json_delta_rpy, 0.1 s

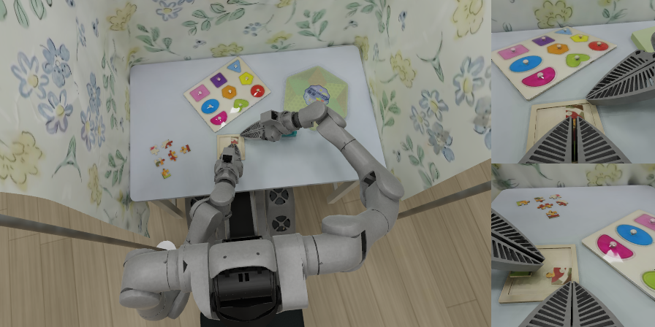R 493 -43 20, 9 78 -61, 99 -12 0, 0. L 441 4 34, 77 -15 -62, -20 -98 0, 3. Camera -11 -11 1272, 29 -2 -96, -10 -99 -1

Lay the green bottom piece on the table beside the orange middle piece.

{"right": {"position": {"x": 0.0, "y": 1.7, "z": 2.4}, "rotation": {"roll": 0.4, "pitch": -0.2, "yaw": 0.4}}, "left": {"position": {"x": -0.3, "y": 5.1, "z": 1.2}, "rotation": {"roll": 0.2, "pitch": 0.0, "yaw": 0.8}, "grip": 0.00}}
